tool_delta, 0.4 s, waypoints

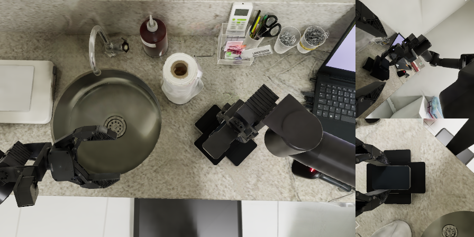R 155 859 124, -1 100 -1, -69 0 72, 58. L -122 694 33, 99 9 6, -1 59 -81, 103. Camera 1072, 0 98 17, 100 0 0

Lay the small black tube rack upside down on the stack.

R496499508500498500459 L500500500499500500499
